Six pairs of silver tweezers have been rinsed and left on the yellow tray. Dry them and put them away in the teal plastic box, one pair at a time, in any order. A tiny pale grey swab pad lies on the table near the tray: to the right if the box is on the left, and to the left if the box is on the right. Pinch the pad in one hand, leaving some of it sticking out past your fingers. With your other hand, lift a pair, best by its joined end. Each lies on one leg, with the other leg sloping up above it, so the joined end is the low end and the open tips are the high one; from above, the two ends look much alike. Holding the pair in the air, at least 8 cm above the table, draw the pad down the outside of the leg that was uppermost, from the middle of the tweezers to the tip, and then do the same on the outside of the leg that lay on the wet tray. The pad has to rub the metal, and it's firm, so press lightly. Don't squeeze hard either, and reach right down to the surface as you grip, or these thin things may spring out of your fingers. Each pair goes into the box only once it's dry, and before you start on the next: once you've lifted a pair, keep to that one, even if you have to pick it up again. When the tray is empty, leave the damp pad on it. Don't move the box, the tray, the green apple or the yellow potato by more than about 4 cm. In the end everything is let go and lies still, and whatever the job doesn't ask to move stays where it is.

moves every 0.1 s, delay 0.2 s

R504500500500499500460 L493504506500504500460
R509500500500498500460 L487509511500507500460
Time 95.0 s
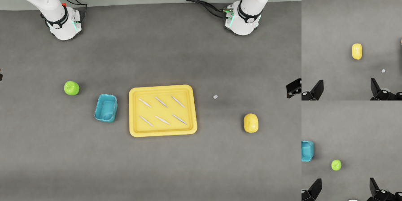C570 R355657323499600510400498506089e355598434 L618679309500600499401500512089e618598430

R522500499500495500460 L468522526500518500460
R534500499500493499460 L452532541500526500460
R551500498499489499468 L438546555500533500467
R563500498499486499479 L432555565499537500479
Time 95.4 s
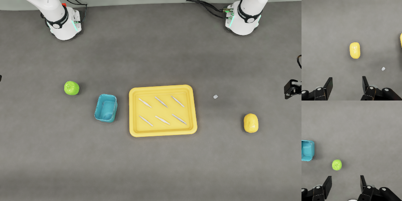C570 R358657323498599510400498504052e356598434 L614684311500600500402500521054e618598431

R578501496499483498493 L432562570499539500491
R588502496499481498500 L434567571499539500500
R594511494499480497500 L438568568499537501500
R596519492499479497500 L441568563499536501500
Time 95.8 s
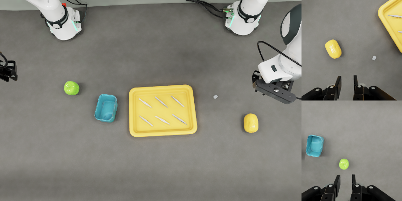C570 R376658323497600509401498490026e359598433 L593701326501600501416500555027e615596438

R596534491499479497500 L454568550499529501500
R596545491499478497500 L465567539499522502500
R595558491499478497500 L481569522500513502500
R594568491499478498500 L491572510500507501500
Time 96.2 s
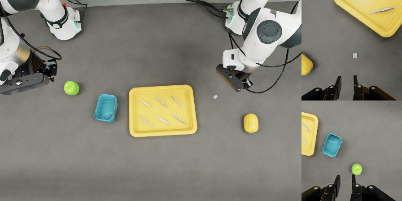C570 R405664323497600507405499469026e364600429 L575723343501600500440501580027e612596440

R592575492499478498500 L497571502500504501500
R591578492498477499500 L499569499500503500500
R591578492497477500500 L500559497
R592576490497477500500 L501550497
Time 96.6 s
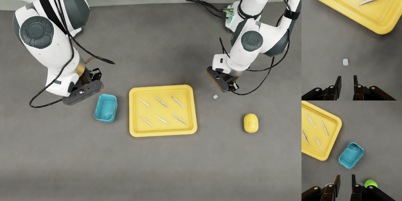C570 R435685322499600506413502450026e373606419 L572743348499600500446500584027e609599430

R593574489497477499500 L500533496
R593573487497478499500 L499519495
R585574485498480499500 L498508494
R579575485498482499500 L498502494
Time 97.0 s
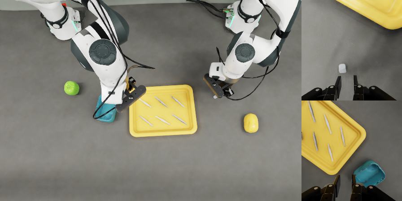C570 R462710323498600503427501432026e385617408 L572759349499600501447499585027e607604418

R567575484498485498500 L498499495
R557574484498487498500 L498500495
R543567485498490498500 L499500496
R532559486498492499500 L499500496
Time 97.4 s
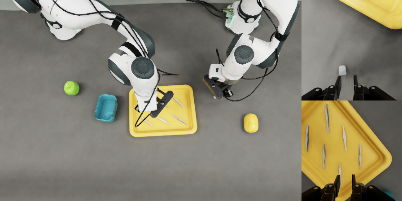C570 R484734322499600502439501421026e398635399 L572760348499600501447499585027e607605416

R521547487498495499500 L499500496
R513537488498496500500 L498500496
R507522488497497500500 L498500496
R504511489497498500500 L498500497
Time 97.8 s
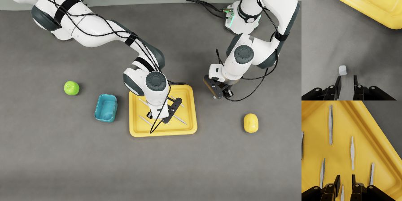C570 R493754322500600502444502417026e405651395 L572760348499600500447499585027e606605416

R503503491497498500500 L499501498
R503499492498498500500
R502498493
R502499493
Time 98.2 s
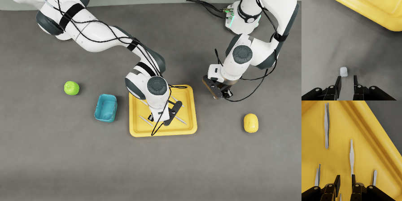C570 R493759321500600502445502417026e407656394 L572760347500600500447500585027e606605416

R502499494
R502499494
R502499494
R502499495
R501499495
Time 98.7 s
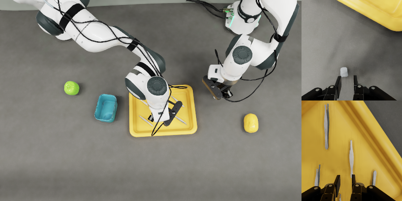C570 R494759320500600502445501417026e407656394 L572761347500600500447500585027e606606416

R501500497
hold
hold
hold
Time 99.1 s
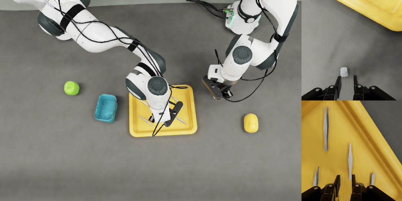C570 R494759319500600500446500416026e407657394 L572761347500600500447500585027e606606416

R498499501
R498499501
hold
hold
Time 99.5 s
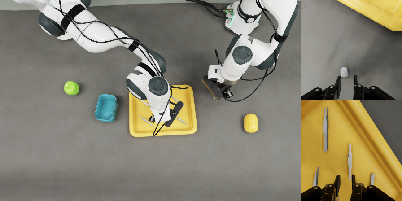C570 R494759319500600500446500416026e408658394 L572761347500600500447500585027e606606416

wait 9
R498500499 L501500498500499500500
R497501497 L502501496500497500500
R497504496 L502503494500497500500
R497506496 L502506493500496500500
R498508496 L502509493500496500500
R500509497 L502510494
R501511498 L501512495
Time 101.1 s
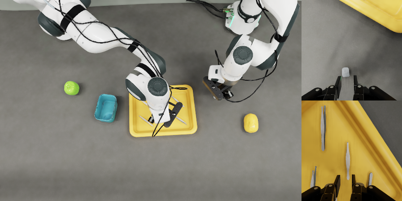C570 R493759318499600500446500416026e407658394 L572760346500600499445500583027e606606415

R502512498 L500513496
R502511497 L499511497
R503508497 L499509497
R504506496 L499507497
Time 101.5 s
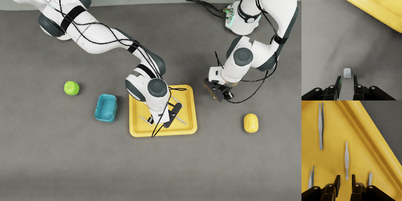C570 R492761318499600500446500416026e407659394 L573762346500600499443500582027e606606414

R504505496 L500506497
R505505496 L500505497
R505505496 L500505498
R505504496 L499504499
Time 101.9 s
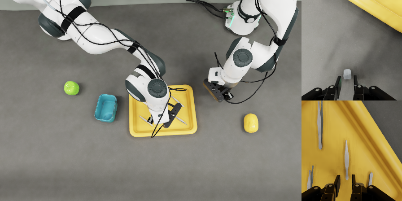C570 R492761318498600501446500416026e407659394 L573763345500600499443500582027e606607413

R505503496 L499502500
R504502497
R503501498
R502500500
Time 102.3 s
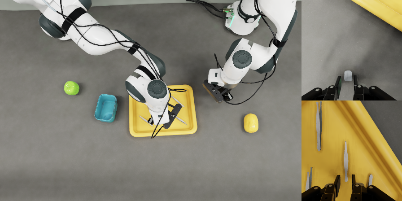C570 R493763317499600500446500416026e408660394 L572764345500600500443500582027e605608412

R502499501
R501499502
R501499502
R501499502
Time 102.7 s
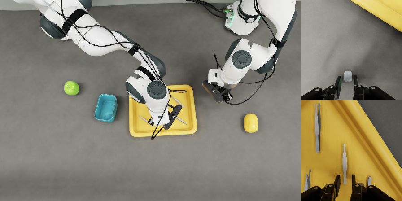C570 R493763317500600500446500416026e408661393 L572765345500600499443500582027e605608412

R501499502
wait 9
R499503501 L500502501
R499506500 L500505501
R499507500 L500507501
R499510500 L500510501
R500511500 L500512501
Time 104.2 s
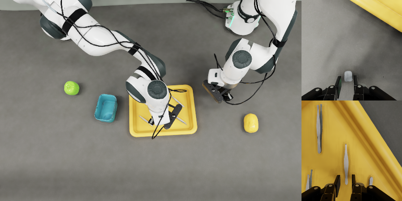C570 R494763317500600500446500416026e408661393 L572764345500600499443500582027e605608412

R500509499 L500512501
R501507498 L499512501
R501504497 L499511501
R502503497 L499510501
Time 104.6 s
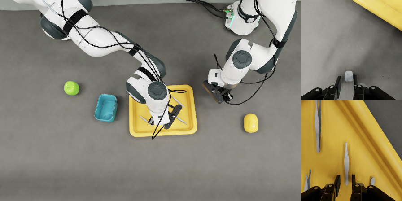C570 R493765318499600501446501416026e408662393 L573765345500600499443501582027e605608411

R502502497 L498509501
R502502497 L498509501
R502502497 L498508501
R501502497 L499506500
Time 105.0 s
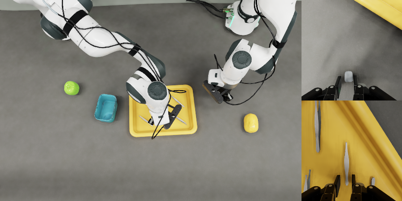C570 R493765318499600501446501416026e408662393 L573766345500600499443501582027e605608411

R501502498 L500504499
R500502499 L500504499
R500502499 L500504499
R500502499 L499504499
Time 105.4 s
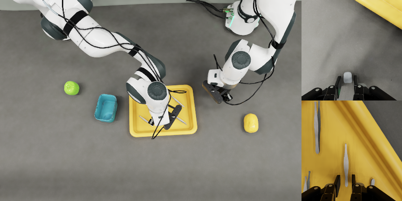C570 R493765317500600501446501416026e408663393 L573766345500600499443501582027e605609410

R500502499 L500504499
R499502500 L500504499
R499502500 L500504499
R499502500 L500504499
R499502500 L500504499
R499502500 L500504499
R499501500499501500475 L500502499501500500473
R499501500499501500475 L500501499501500500473
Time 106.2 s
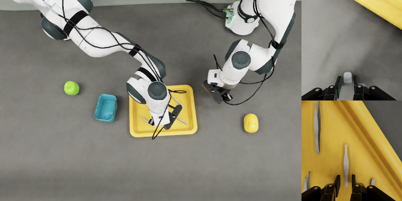C570 R494765317500600500446500416026e408663393 L573766345500600499443501582027e605609410

R499490500500501500477 L500491499501500500473
R499478504501501501492 L500482499501500500484
R498451510501502501500 L500457499501500500485
R495424515501503501500 L500431500501500500485
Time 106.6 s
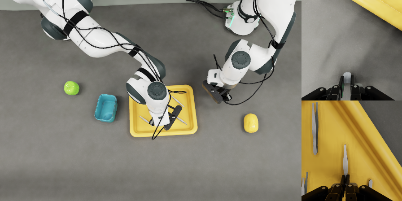C570 R494765316500600499446499416005e408662393 L572766345500600499443501582016e605608411

R486405540502509501500 L496407500503497502490
R482418546503509501497 L497420502502497503490
R470415573504514502497 L494415504503495504490
R460416594505518502497 L482415504509486509490
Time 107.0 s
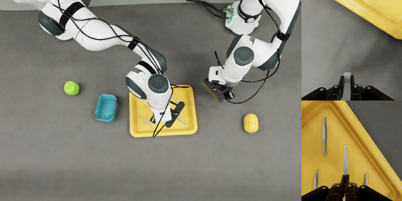C570 R496750316502600496444498417004e407654396 L572752343501600500442501581016e607604419

R453411609505521501497 L468408502516478514490
R453423600504519501497 L450403494524467519490
R452438585503516501497 L437403488530459521490
R459464557502511501497 L428422485537454520490
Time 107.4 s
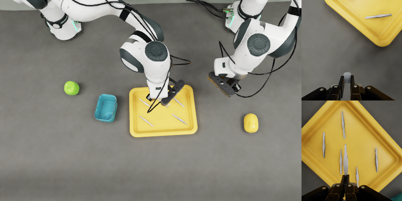C570 R493727336501600498432499427004e400630405 L567729343493599508429490570016e610598432

R469484535502507500497 L423441482542453519490
R479496521502505500497 L421467478548455517490
R485500514503504499497 L419485475552458515490
R488498512503504499497 L419493473556462512490
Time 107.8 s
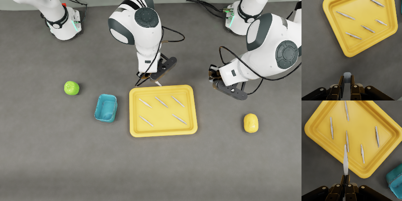C570 R486715351499600497426497432004e391614417 L550705342468590530410461521016e610600427

R490495511503504499497 L419493472558465511490
R491493511502503499497 L421489473559470508490
R492493510 L424484473558474507490
R494495508 L434480475551481506490
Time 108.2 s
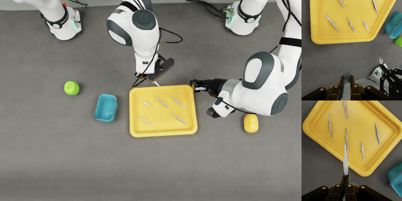C570 R484716352499600499425499434004e390613417 L528706338444564553417462458016e606614404

R497498505 L443477477545486506490
L458475480533492507490
R501502499 L470473483523495508490
R502503497 L476471491513498508490
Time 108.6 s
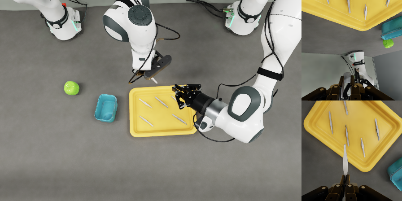C570 R482714354500600500424500435005e388611419 L511708334431534564430494429016e603632387

R502502497 L479470498507500508490
R503501497 L472470511503503508490
R503501498 L465471520502505508490
R503501498 L462474526501507508490
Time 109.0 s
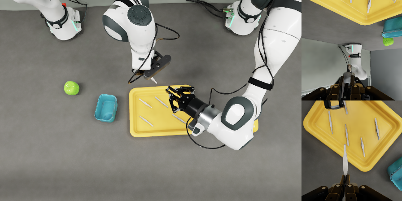C570 R482714354500600500424500435005e388611420 L505708333430525567432505427016e601641383

R503501498 L462476527501507508490
R503501498 L468481522501506508490
R503501498 L473484518501505507490
R503501498 L479488512501503507490
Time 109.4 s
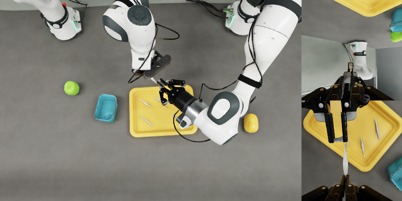C570 R482714354500600500424500435005e388611420 L495706342435524572427505432016e597641384

R503501498 L483489508500502507490
R503501498 L486489503500501507490
R502501499 L489487500500501507490
L491485498499501507490
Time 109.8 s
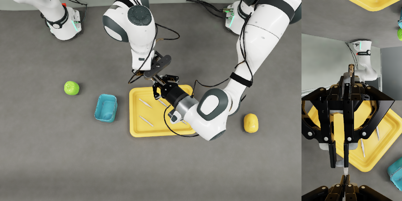C570 R482714354500600500424500435005e388611419 L490708348438522575424506436016e593642385

L493484496499500507490
L494483495499500507490
L494483495499500507490
L494483495499500507490
